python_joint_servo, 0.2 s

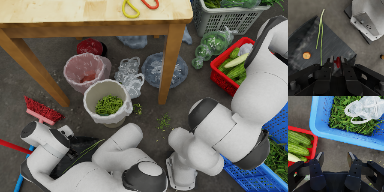R joints -36 -17 -7 -112 -2 95 37, 334 -498 464, 0 0 -100, -83 56 0, 49. L joints 47 -54 46 -166 38 104 56, -15 416 199, -7 -19 -98, -66 -72 19, 12. Camera -174 43 1146, 48 3 -88, 5 -100 0
right.servo_j([-0.628, -0.290, -0.127, -1.946, -0.038, 1.661, 0.637])
right.gripper.move(0.049)
left.servo_j([0.815, -0.944, 0.803, -2.900, 0.662, 1.815, 0.969])
left.gripper.move(0.012)

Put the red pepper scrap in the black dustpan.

left.servo_j([0.795, -0.823, 0.983, -2.894, 0.753, 1.959, 1.030])
left.gripper.move(0.000)
